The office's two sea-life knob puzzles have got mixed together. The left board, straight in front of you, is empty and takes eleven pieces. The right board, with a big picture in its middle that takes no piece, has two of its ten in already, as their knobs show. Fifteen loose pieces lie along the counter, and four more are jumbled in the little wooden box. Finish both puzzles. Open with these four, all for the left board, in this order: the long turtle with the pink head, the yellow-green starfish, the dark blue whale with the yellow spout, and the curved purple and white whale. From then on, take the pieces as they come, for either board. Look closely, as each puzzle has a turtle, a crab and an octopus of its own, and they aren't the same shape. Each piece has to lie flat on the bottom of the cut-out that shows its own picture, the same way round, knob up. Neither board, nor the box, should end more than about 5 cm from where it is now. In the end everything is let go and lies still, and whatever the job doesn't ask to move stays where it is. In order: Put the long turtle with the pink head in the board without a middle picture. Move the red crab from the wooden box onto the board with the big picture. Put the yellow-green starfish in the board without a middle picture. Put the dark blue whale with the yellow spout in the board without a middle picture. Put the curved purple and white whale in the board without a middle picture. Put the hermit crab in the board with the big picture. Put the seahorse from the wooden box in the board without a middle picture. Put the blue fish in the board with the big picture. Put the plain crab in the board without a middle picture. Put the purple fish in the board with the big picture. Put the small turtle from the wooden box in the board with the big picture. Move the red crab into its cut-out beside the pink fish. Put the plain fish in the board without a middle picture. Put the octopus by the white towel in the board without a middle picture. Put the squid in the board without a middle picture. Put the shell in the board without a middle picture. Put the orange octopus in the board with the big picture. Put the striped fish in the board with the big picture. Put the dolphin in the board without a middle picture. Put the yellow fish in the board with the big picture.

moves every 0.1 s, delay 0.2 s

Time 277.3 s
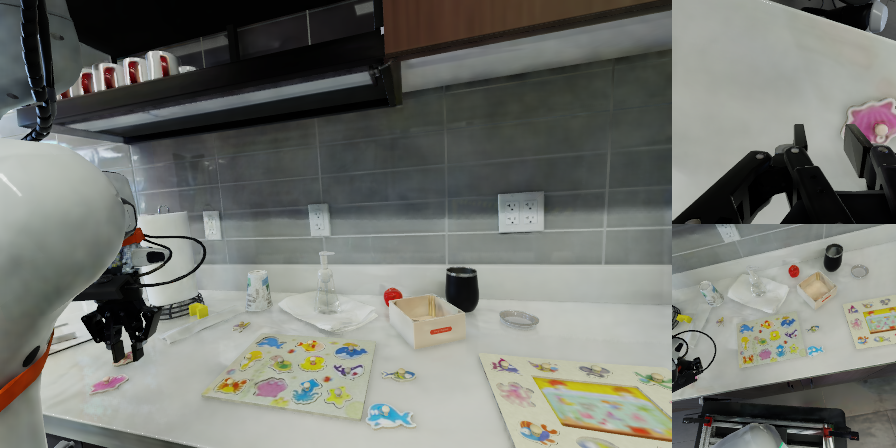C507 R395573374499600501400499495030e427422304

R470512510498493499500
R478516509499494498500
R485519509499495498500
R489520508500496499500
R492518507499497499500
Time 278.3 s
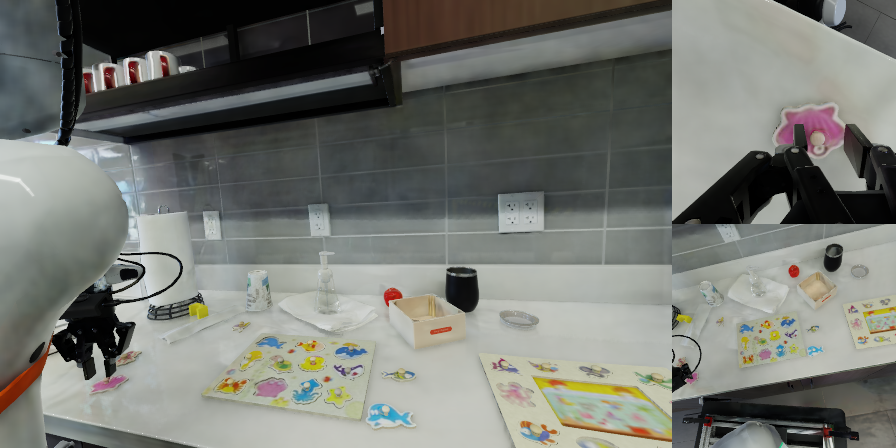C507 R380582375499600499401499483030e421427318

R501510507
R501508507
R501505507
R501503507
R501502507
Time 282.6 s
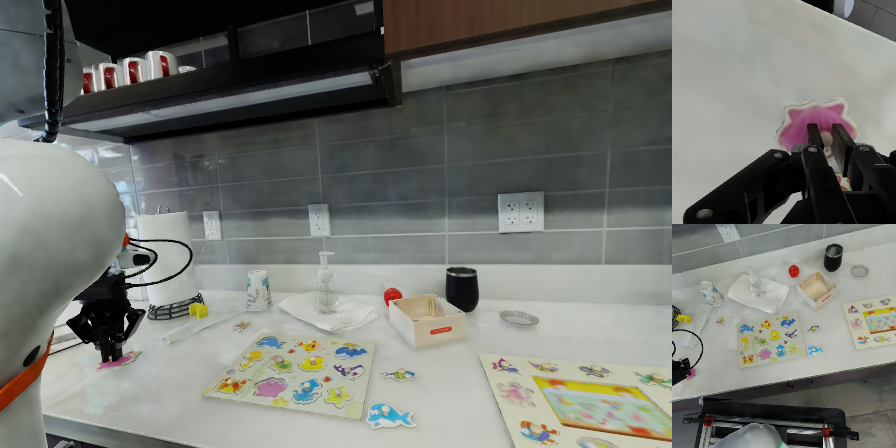C507 R386574378497600499401497488011e424424310

R546496492497506501490
R545496493497506502490
R544497493497506502490
R544497493498506502490
R544497493498506502490
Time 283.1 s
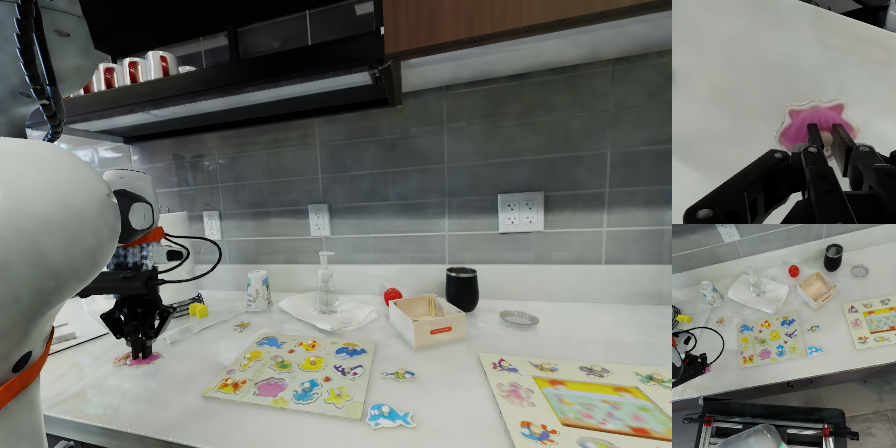C507 R402573375495600497400495496011e428421303

R543497493497506502490
R543496494497506503490
R543496495497505503490
R543497495498505503490
R543497495498506503490
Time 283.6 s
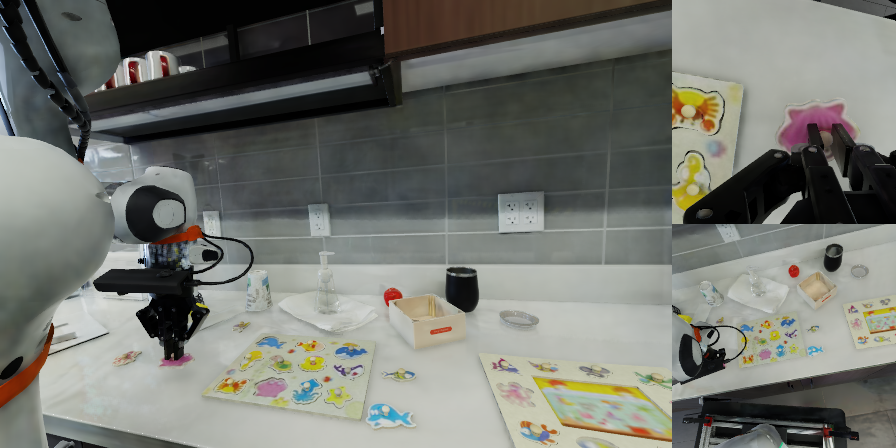C507 R421572373492600495400492505011e432421299

R542498494498506503490
R542497494498506503490
R543497495497506503490
R543498495497506504490
R544498497498506504490
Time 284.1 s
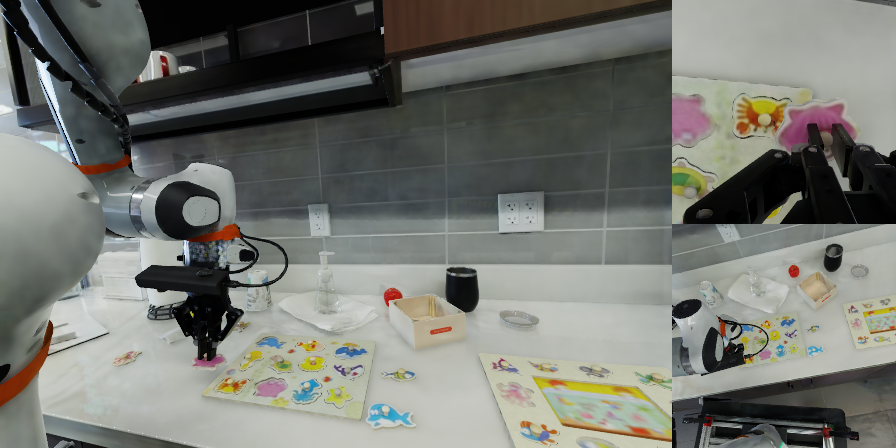C507 R438572370488599494402489514011e436420298

R545500499498506504490
R544501500498506503490
R532502502498504503490
R528507503497503502490
R525511504497503502490
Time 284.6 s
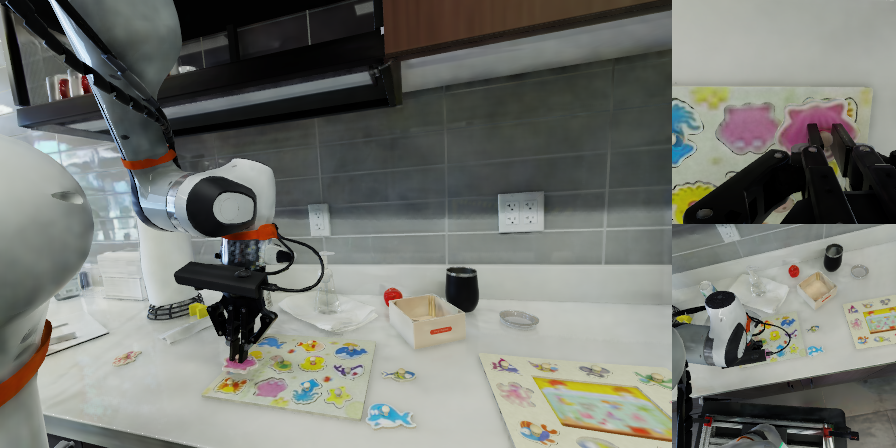C507 R453572367484599495403486521011e439420297

R525513504497503502490
R522512505497503502490
R519514506497502502490
R515515506497502501490
R512516506497502501490
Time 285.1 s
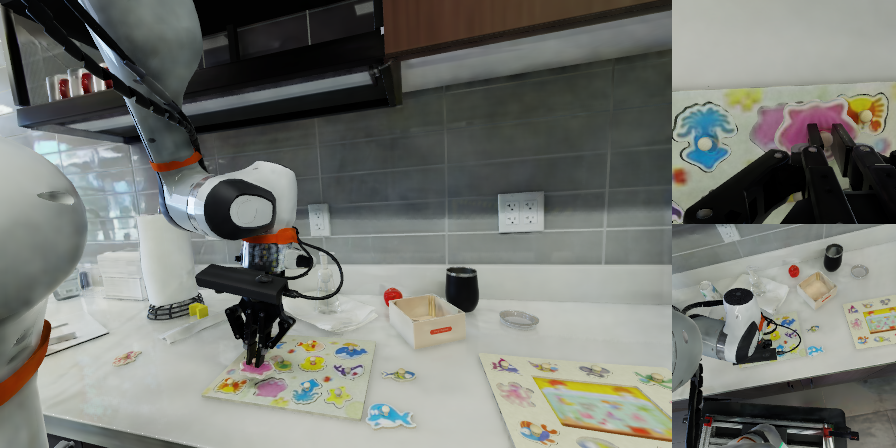C507 R461574366481598495405483526011e441421300

R511516506
R512516507
R512516508
R512516508
R511514508
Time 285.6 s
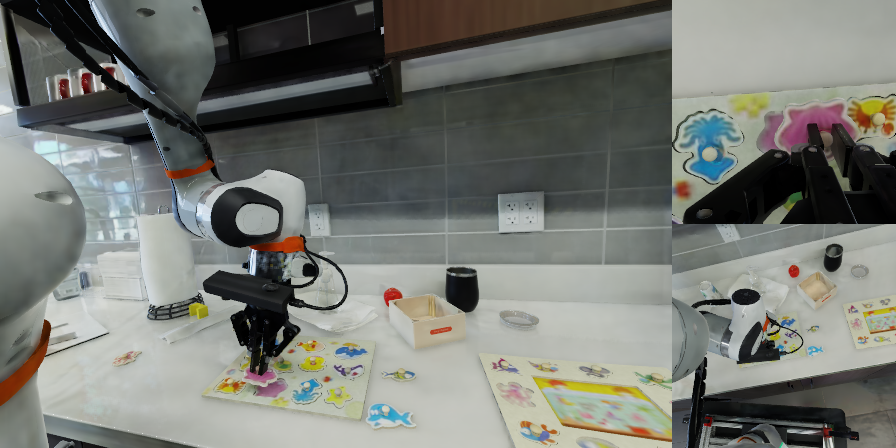C507 R462577365479598494406482528011e442422305

R510512508
R510509508
R509507508
R509506508
R509506508
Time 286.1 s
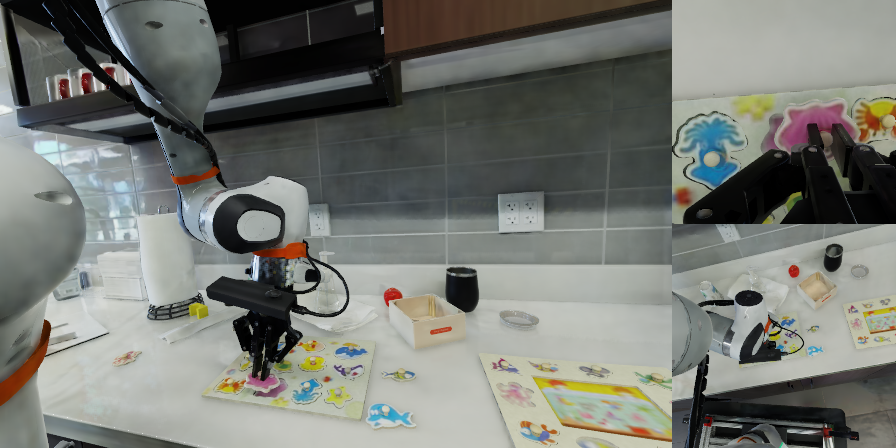C507 R463580365479598493406482529011e443423308

R508506507
R506505504
R504504502
R501502500
R499500500
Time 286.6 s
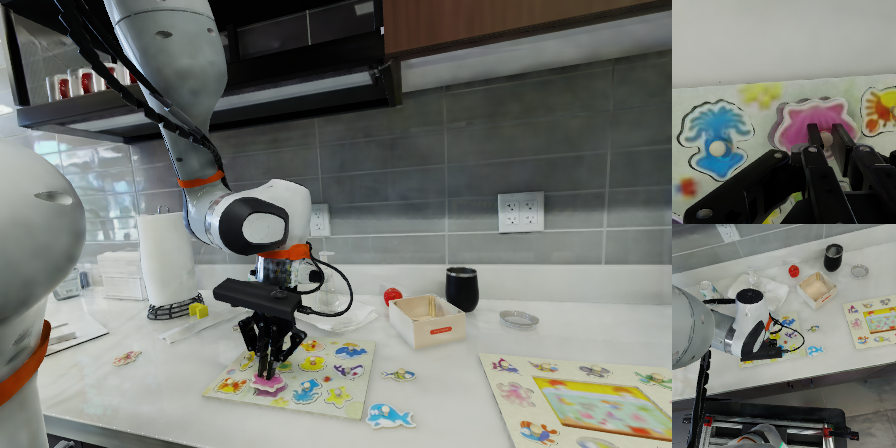C507 R465581367480598493406483529011e444424311

R498498500
R498498500
R498498500
R499498500
R499498499
